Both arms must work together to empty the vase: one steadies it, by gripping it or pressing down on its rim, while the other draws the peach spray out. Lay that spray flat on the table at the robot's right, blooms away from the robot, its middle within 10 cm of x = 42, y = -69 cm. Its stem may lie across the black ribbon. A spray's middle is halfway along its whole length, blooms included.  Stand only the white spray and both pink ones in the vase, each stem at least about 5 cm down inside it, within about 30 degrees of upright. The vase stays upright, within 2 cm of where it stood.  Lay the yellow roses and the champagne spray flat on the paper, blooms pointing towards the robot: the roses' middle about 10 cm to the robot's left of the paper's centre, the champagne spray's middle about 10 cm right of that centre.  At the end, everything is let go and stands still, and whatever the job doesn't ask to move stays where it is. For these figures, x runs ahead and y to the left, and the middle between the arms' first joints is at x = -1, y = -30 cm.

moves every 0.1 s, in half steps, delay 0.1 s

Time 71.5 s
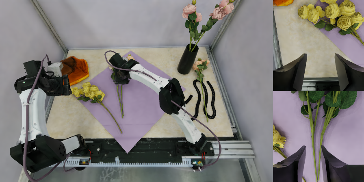C561 R465692375469586541595526516027 L398664345501583556600499500056

hold
hold
hold
R500504502
hold
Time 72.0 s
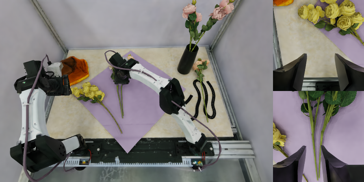C561 R465692375470587540595526516027 L398664345501583556600499500056

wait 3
R496510507
R491522513502502500500
R481544521502504500500
R473558531502506501500
R470558538505506503500
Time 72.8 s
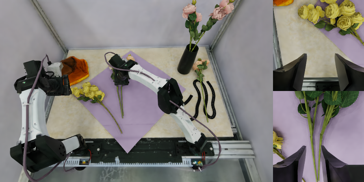C561 R464699376472588538596525515027 L398664345501583556600499500056

R471550542507506504500
R474532537507504504500
R478522534507502504500
R485518524507502502500
R496512516
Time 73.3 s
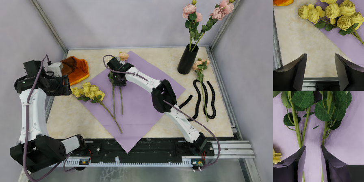C561 R459707380471587539596526514027 L398664345501583556600499500056

R499502513
R499494513506502500500
R499494511
R499494511
R499494511
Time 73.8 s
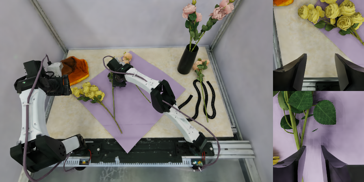C561 R459708380471587539596526514027 L398664345501583556600499500056

R498494509
R500496506
R501496504
hold
hold
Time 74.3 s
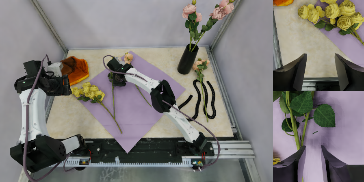C561 R459708381471587541596525513027 L398664345501583556600499500056

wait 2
R506482490
R510466483
R516448473499500502500
R520426466
R509416469500506510500
R493418473500510516500
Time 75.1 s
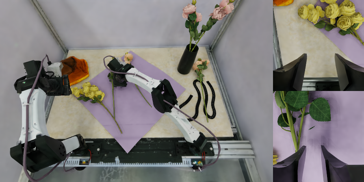C561 R461704379472587541596525513027 L398664345501583556600499500056

R482438476499512519500
R473458474497512519500
R475472475496508516500
R482474478497504511500
R487470483498502509500
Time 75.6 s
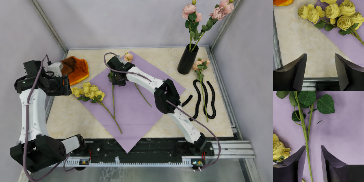C561 R459699378469585542595532506027 L398664345501583556600499500056

R492470483500500508500
R492470485500498506500
R492470485500498506500
R492468485500498506500
R495474487
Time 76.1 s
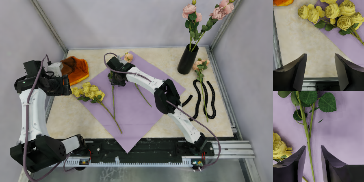C561 R458698377467584543594534505027 L398664345501583556600499500056

R498484490
R500500494
R503516497
R506520499
R506518499
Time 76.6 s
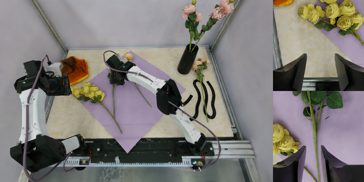C561 R457693376465583543593537506027 L398664345501583556600499500056

R506518499
R504516499
R504516499
R504516499
R504514501
R502514501
R502514501
R494526508500500498514
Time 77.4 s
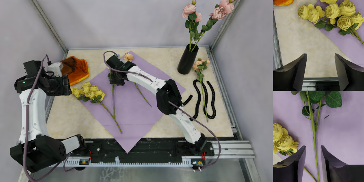C561 R458694376465584542593536506027 L398664345501583556600499500056

R487538516500502498514
R478552526500504500510
R468552537
R467534541505504505500
R469516541508504506500
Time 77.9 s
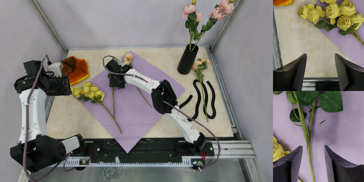C561 R455708378469587539595532504041 L398664345501583556600499500056

R477492531508502508500
R486496520507502504500
R493494514505502503500
R493494514505502503500
R496494516505502503500
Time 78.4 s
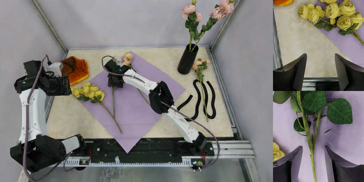C561 R453708380467585541594534504041 L398664345501583556600499500056

R495494514505502503500
R495494512
R494494510
R496494509
R498494507
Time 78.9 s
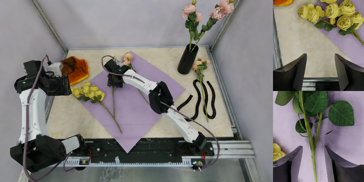C561 R453708380467585541594534505041 L398664345501583556600499500056

R498494507
R499496504
R499496502
R499496502
hold
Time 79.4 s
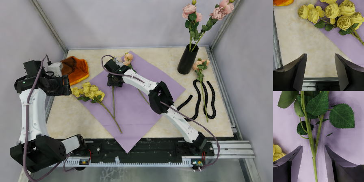C561 R452707381467584543594535505041 L398664345501583556600499500056

hold
hold
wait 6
R498504500500500500475
R497510503500500500475
R497508503500500500465
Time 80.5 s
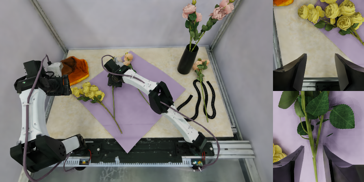C561 R452707381466584543594535505017 L398664345501583556600499500056

R497508503500500500482
R499506502500500500488
R500508500498500500488
R500506500498500500488
R503492495
R507476488
R515448478
R523418469
R533398465500500500490
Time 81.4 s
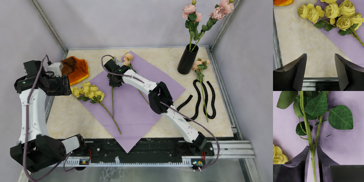C561 R452707381467584543594535504012 L398664345501583556600499500056

R537382468
R553368483511500503490
R571366497520498505490
R597364511530498505490
R612354534541498508490
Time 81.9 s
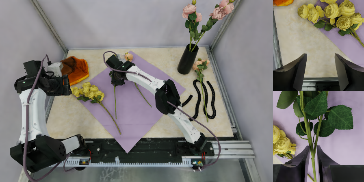C561 R462692375468585542594533505012 L398664345501583556600499500056

R617342555552500512490
R615338564557498513490
R612340561558498510490
R608346553558496508490
R609354547557498506490
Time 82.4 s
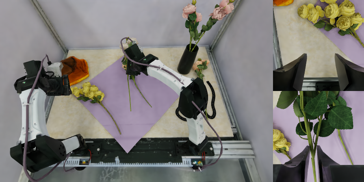C561 R485669384465570562593536511012 L398664345501583556600499500056

R610356545557498504490
R610354543557498504490
R609352541559498504490
R608354537559498504490
R607356531561496503490
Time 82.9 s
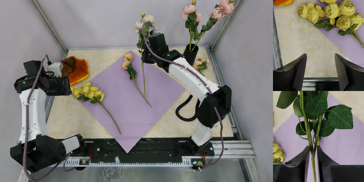C561 R508647393468550580593534516012 L398664345501583556600499500056

R604354530560496502490
R601354526562496501490
R599352525564496501490
R597354519565496498490
R597354515567496498490
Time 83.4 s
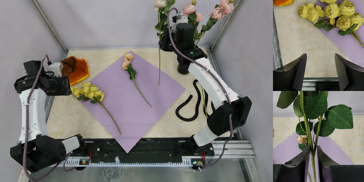C561 R531627401472525593593530520012 L398664345501583556600499500056

R596352511569496495490
R595350507571498495490
R593350502572498492490
R587354495572498492490
R582358488572498490490
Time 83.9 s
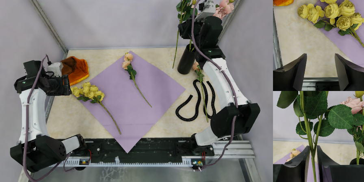C561 R554608407478494597595522523012 L398664345501583556600499500056

R566372484567498489490
R553388481561496489490
R533418482549496488490
R521444486537494491490
R506470490525494492490
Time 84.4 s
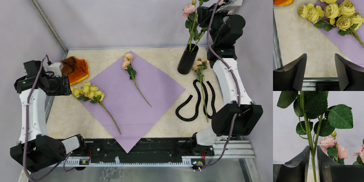C561 R567589407480465592596511525012 L398664345501583556600499500056

R498486492515494494490
R494494493509496496490
R492498492507496496490
R494502493505496497490
R494504493503496497490
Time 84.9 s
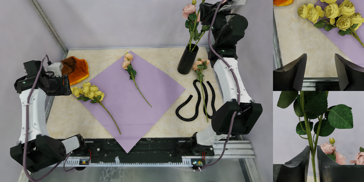C561 R567587406478461589596509527012 L398664345501583556600499500056

R495504495
R499500494
R500494494
R501496496
R501494496
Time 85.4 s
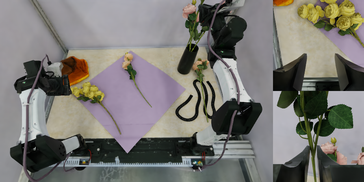C561 R566588406476460589595507529012 L398664345501583556600499500056

R501496496
R501496496
R501496496
R501496496
R501496496
R501496496
R510498508500502498490
R520502522499504496490
R535506543497504495490
R545510563494506493490
R542522570492504492490
R535540567487504491490
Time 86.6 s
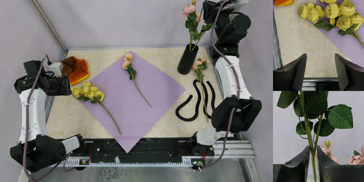C561 R573587411479460589597505525012 L398664345501583556600499500056

R518558547487504491490
R506562533490504492490
R495572522494504493490
R490590517494506493490
R486596512498506490490
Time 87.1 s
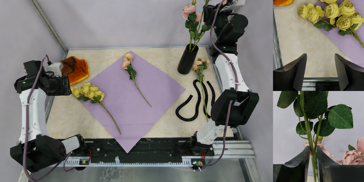C561 R576600417479468592597504523012 L398664345501583556600499500056

R487582505501508489490
R484568500509510487490
R485562499511510487490
R487566499513512484490
R488570501513512484490
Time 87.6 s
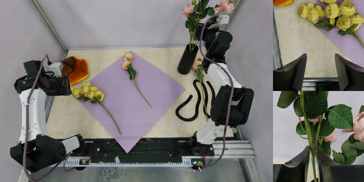C561 R574622417481474595598500520012 L398664345501583556600499500056

R489578505511512485490
R490588509508512484490
R491596515504512484490
R491598515503512487490
R493578512505512488490
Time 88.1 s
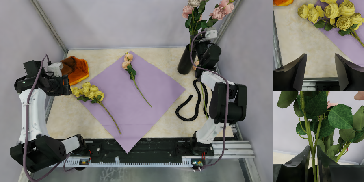C561 R572639416484475595599492515012 L398664345501583556600499500056

R492556510506510490490
R496528509508508492490
R496510507507506494490
R496506507505504497490
R494512508
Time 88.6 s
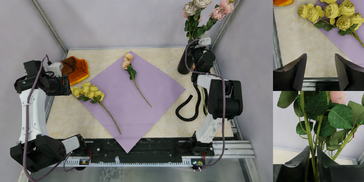C561 R572644417486473595599488511012 L398664345501583556600499500056

R494516508500502498523
R492518508500502498523
R494518508498500499521
R496518507
R501512504
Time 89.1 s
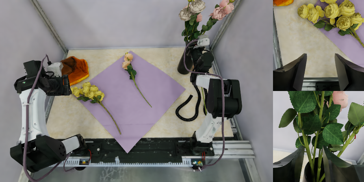C561 R571645417486472595599487511034 L398664345501583556600499500056

R500504502
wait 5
R503498487496500501500 L512504505495498497500
R504498474494500500500 L523508509492496494500
R508496442485500499500 L546516518484492485495
R510484417481500499500 L566522527477490481495
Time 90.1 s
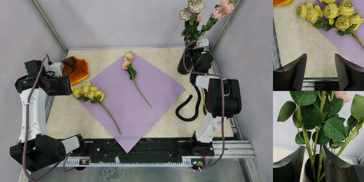C561 R571649416486477596599488511034 L400666346503584554600497501055

R511468394481500499500 L591528535469484475494
R517464387481502497500 L605530542464478472500
R515492379471506501500 L617534541460472473495
R508522376462510503500 L622534542458468473500
R503546371455516509505 L623534539459466475495
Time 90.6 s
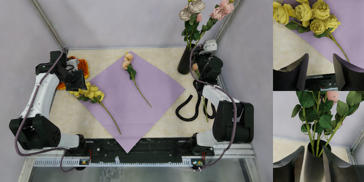C561 R573640394489485598599488510034 L421673356515592535598481508047

R504558367452524514505 L625534539457466476500
R505568371452528516506 L628534540457466478495
R502574376451528516500 L631534539457468478500
R508576393454528515500 L637534536457470478495
R512578406456526515500 L638532534457470478500
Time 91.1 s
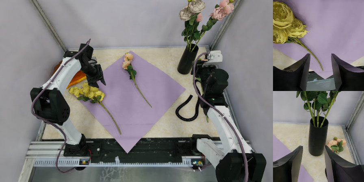C561 R572641370502502600600494498040 L445681366523596516593474527041

R511574427462522514500 L640532533455470478495
R510568442468518512500 L642532531453470479500
R508554465475512508500 L634530524453472479500
R507542480483508506500 L628528518454474481500
R503532489489506505500 L609522508459478483500
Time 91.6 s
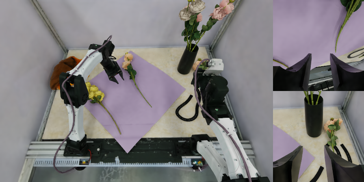C561 R573647360511516598599497490040 L471690378534594501584470545037

R502522491493504504500 L593516502462480487500
R500518494495502503500 L570510491467484490500
R499514496495500505500 L552504485469488493500
R499512496 L531500476474492496500
R499506496 L518498473479494499500
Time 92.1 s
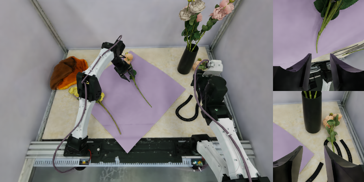C561 R573650359512519597599498488040 L484693383541591493577470556037

R498502499 L511498468484498500500
L510498473485498499500
L508498475487500499500
L508498475487500499500
L509500477490502500500
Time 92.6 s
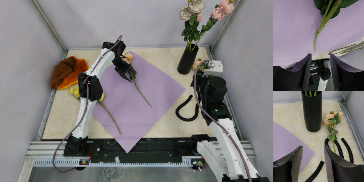C561 R573650359512520597599499488040 L484693381541591490576472559037

L506500484494502500500
L502502491
hold
L496504501
L496504501
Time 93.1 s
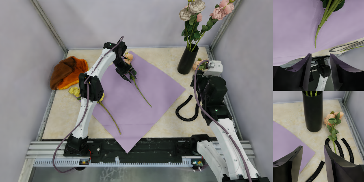C561 R573650359511520597599500489040 L486692379541590487577474559037

L497504503
L497502503
L497500505
L497500505
L500496506
